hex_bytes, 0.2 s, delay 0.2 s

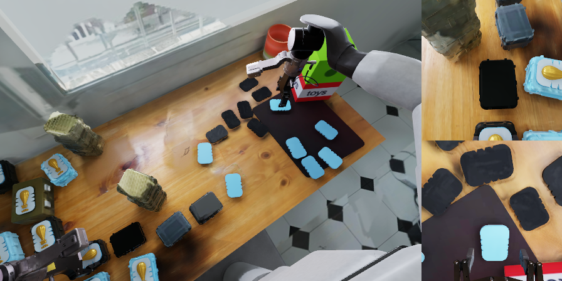R 268 701 521, 0 100 0, 2 0 100, 69. L -324 711 -9, 37 91 21, 49 0 -87, 52. Camera 772, 1 90 43, 100 -1 0

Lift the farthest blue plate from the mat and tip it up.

7FD8018C08008008000008218047BE7FA8117E901C
